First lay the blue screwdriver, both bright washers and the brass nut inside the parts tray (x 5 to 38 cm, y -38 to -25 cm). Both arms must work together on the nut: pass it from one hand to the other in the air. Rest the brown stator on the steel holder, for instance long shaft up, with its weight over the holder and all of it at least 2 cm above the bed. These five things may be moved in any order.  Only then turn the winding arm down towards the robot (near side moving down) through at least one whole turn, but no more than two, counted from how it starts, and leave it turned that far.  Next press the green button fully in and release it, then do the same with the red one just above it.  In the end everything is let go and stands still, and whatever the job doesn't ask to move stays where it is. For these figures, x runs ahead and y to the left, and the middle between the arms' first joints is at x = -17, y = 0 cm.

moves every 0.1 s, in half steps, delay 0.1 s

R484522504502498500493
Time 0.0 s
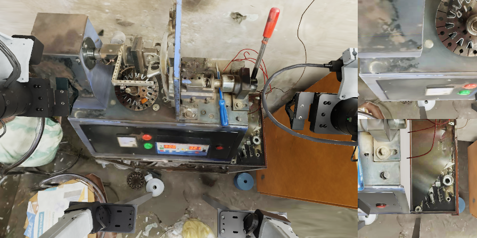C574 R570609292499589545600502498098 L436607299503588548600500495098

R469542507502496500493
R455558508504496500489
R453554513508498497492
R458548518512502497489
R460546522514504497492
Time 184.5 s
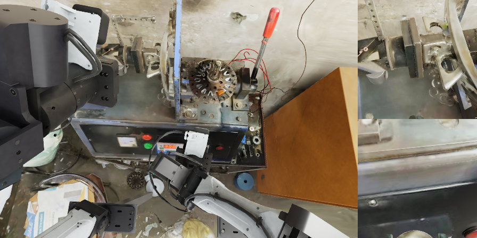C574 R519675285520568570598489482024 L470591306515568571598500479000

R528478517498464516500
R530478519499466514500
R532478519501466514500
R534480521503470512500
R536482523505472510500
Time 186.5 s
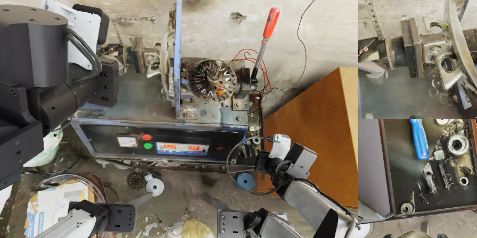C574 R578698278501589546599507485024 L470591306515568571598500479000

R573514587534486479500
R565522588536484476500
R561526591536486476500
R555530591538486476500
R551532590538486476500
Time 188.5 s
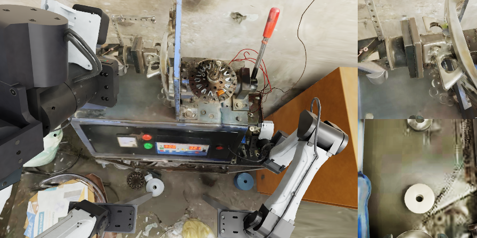C574 R590749311499577564600502499024 L470591306515568571598500479000

R506510568505500493500
R506514558503502494500
R506514560505500493500
R504510558507500493500
R505510552507500493500
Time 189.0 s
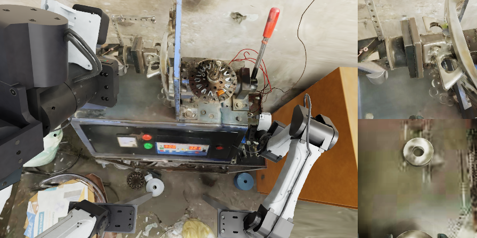C574 R591753320499578563600503499024 L470591306515568571598500479000

R505510548507500493500
R504504542509498491500
R504500540509498491500
R504498542511498491500
R504500546511498491500
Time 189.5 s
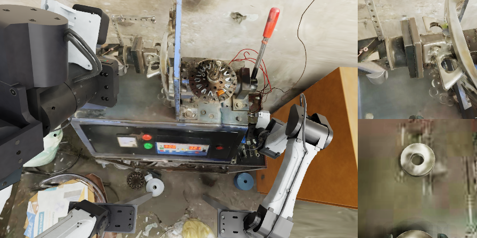C574 R591757322499579562600503498024 L470591306515568571598500479000

R505500548511498491500
R504500546511498491500
R504496542511498491500
R504492538511498491500
R503490534511498491500
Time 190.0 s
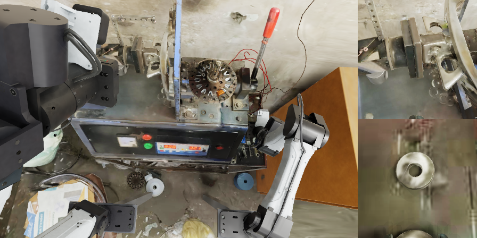C574 R591759325499578562600503498024 L470591306515568571598500479000

R501490532509498491500
R501490530509498491500
R501490532509496491500
R501490530509496491500
R501490530509496491500
R501490530509496491500
R501490530509496491500
R501490530509496491500
R502490526509498493500
R504490520509498493500
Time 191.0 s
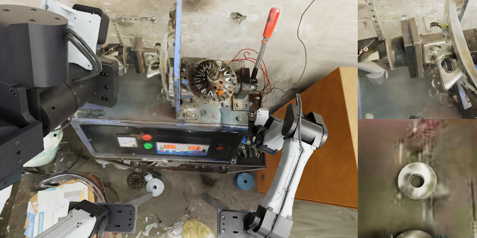C574 R591759327499578563600502499024 L470591306515568571598500479000

R507490515508500495500
R507490513508500495500
R507490513508500495500
R507490513506500495500
R507490513506500495500
R505490514506500495500
R505490514506500497500
R505490514506500497500
R505490514506500497500
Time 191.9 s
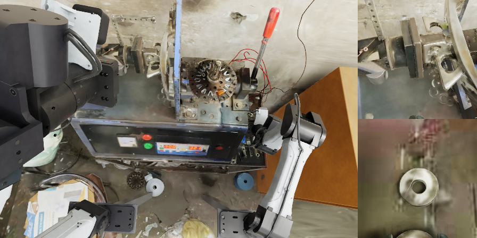C574 R591759327500577564600501499024 L470591306515568571598500479000

R505490514506500497500
R505490512506500497500
R505490512506498497500
R505492510506500497500
R505492510
R503492508
R503494508
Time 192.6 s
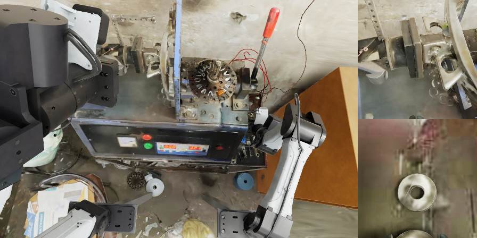C574 R591759328500576564600501499024 L470591306515568571598500479000

R500500502502500500514
R498504498498500500512
R498504498498500500507
R498504498
R500504496
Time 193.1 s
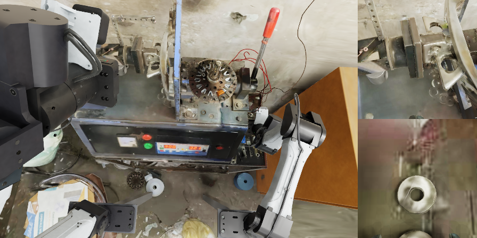C574 R591759328501576565600500499035 L470591306515568571598500479000

R500504496
R498470482
R499436466494500501500
R500422454492502499500
R511410473496502496500
R523418484499502492500
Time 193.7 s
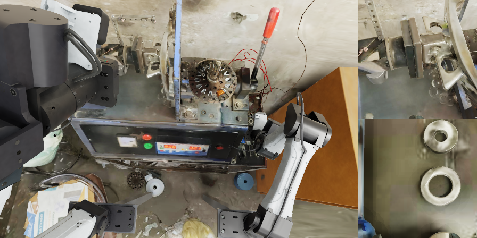C574 R587755318498581558600503499035 L470591306515568571598500479000

R521432466493502495500
R517442450487502495500
R513446447485502495500
R513444449487502495500
R513442451487502495500
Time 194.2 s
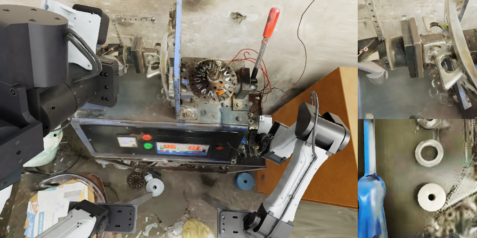C574 R587743308500586552600502497035 L470591306515568571598500479000

R513456469491502495500
R513470487
R512482499
R510486499
R510486501
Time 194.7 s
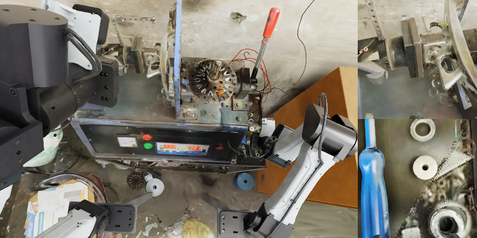C574 R588739304501588548600501496035 L470591306515568571598500479000

R510484501
R510484503
R510484503
R510484503
R510484503
R510484503
R510484503
R507488505
R504492502
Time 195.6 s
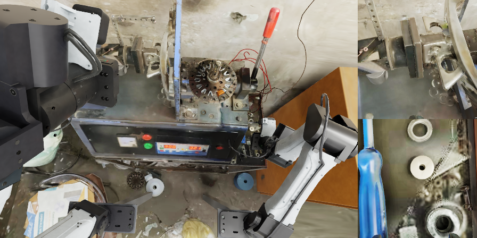C574 R589738304502588548600500496035 L470591306515568571598500479000

R502494502
R502494502
R504494502
R502494502
R502494502
R502494502
R502494502
R502494502
R504494504
R504494504
R502496502
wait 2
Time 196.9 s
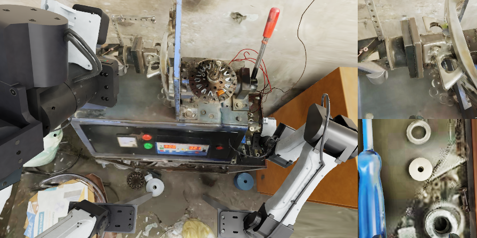C574 R589738304502588548600500496035 L470591306515568571598500479000

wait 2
R502482478504500500500 L501498528
R500464454508500501500 L501496554502500500500
R499442446514498499500 L507494574
R495432452516496500500 L508494580506504497500
R494436475518494498500 L508490566508504497500
R495426494520492498500 L508484558510506497500
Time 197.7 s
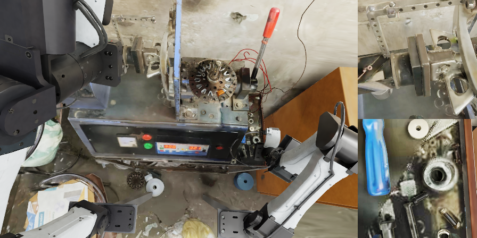C574 R588729291503587549600500493035 L470593317514570570598500481000

R489420495516492498500 L509478555510506497500
R485412491514492501500 L510478561508504497500
R485436491508492503500 L509486549506504497500
R479444486505492506500 L509492549504504498500
R474446478499492508500 L507494548
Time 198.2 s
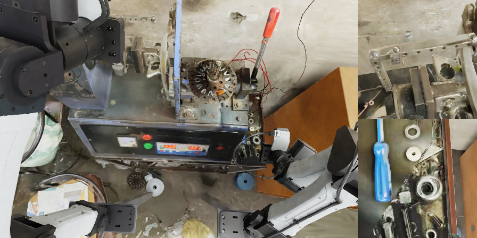C574 R589712290506582557600496496035 L471592326515568572598500480000

R467432471499494510500 L506490558504504498500
R474448480499494508500 L504494546
R470452477497494510500 L504500546
R463456467493494513500 L505500548
R458440464493494513500 L505498556
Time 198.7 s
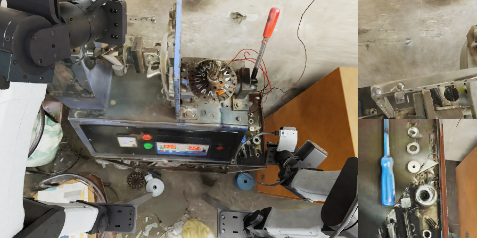C574 R587697287506580560600494497035 L472590335516566573598500479000

R465454473495494513500 L504504544
R461460472493494515500 L504512542
R457462466490494517500 L504512542
R459440470495492515500 L503510552496502500500
R466448481497494512500 L502514540494502501500
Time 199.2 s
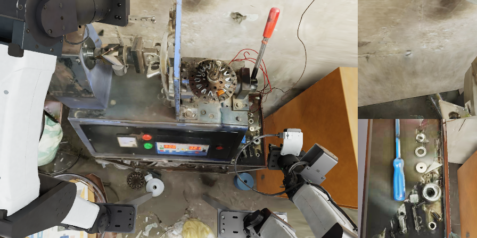C574 R584685284505578562600494499035 L473590344516565574598499479000

R466446485497492512500 L501530528490502501500
R462446482495492515500 L500542516486504503500
R460428484499492512500 L500542516486504503500
R467438491501492510500 L500536518488502503500
R473468493497494512500 L500546516486502501500
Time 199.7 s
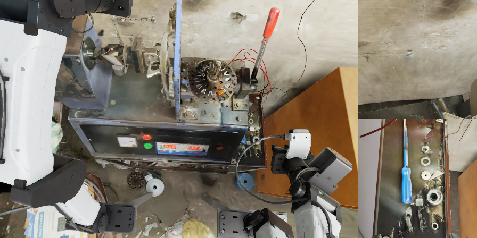C574 R581670282505576565600494500035 L473593349516568572598500479000

R477498494493496515500 L499558512484502502500
R482504498493496513500 L499568512482502504500
R488498505499496508500 L499578514480502504500
R491492509501496506500 L500566500484502504500
R493490511503496506500 L501558486484502502500
